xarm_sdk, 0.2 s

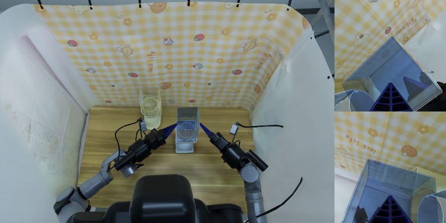R 408 -202 320, 82 58 -1, 20 -29 -94, 0. L 412 -83 316, 57 -81 14, -58 -28 77, 0. Camera 74 -40 1283, 39 -1 -92, -5 -100 -1
right.set_servo_cartesian([408.0, -201.5, 320.4, -90.3, -20.3, -54.7])
right.set_gripper_position(0)
left.set_servo_cartesian([411.6, -82.8, 315.8, 79.9, -38.9, 41.4])
left.set_gripper_position(0)

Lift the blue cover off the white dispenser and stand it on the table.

right.set_servo_cartesian([383.1, -193.5, 322.4, -90.3, -20.1, -53.3])
left.set_servo_cartesian([387.2, -86.3, 321.5, 79.4, -38.6, 40.6])
